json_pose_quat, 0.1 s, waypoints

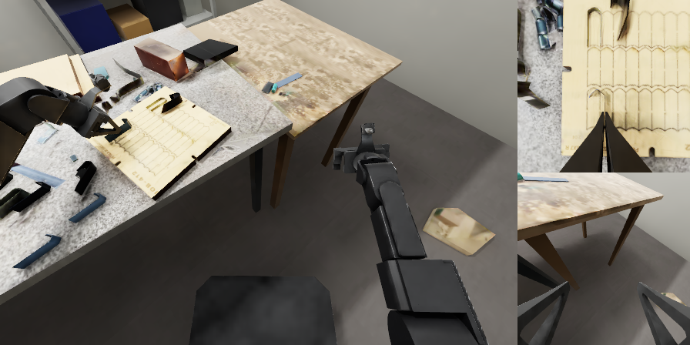R 610 -267 -50, 84 -8 -53, 1 -99 15, 100. L 602 411 42, 35 -27 -90, -60 -80 1, 1. Base. Camera 217 26 468, 51 0 -86, 1 -100 1
{"right": {"position": [0.610, -0.267, -0.050], "rotation": [0.065, 0.875, 0.038, 0.478], "gripper": 0.100}, "left": {"position": [0.602, 0.411, 0.042], "rotation": [0.076, 0.924, -0.309, 0.214], "gripper": 0.001}, "base": [0.000, 0.000, 0.000]}

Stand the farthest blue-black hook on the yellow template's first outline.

{"right": {"gripper": 0.099}, "left": {"position": [0.604, 0.413, 0.044], "rotation": [0.072, 0.923, -0.306, 0.221], "gripper": 0.000}, "base": [-0.001, 0.000, 0.000]}
